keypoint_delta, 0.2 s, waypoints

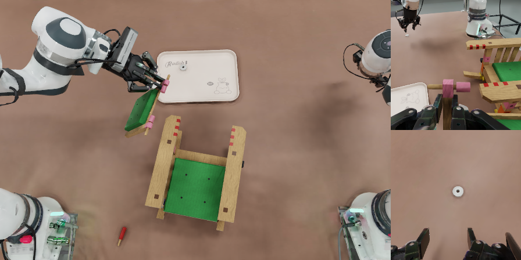R 577 952 557, 34 90 28, 56 5 -83, 56. L -120 796 439, 80 55 -24, -29 1 -96, 14. Camera 1034, -2 94 35, 100 2 0

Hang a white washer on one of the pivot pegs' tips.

R535518527513497504516493495 L500500500504500514496500487
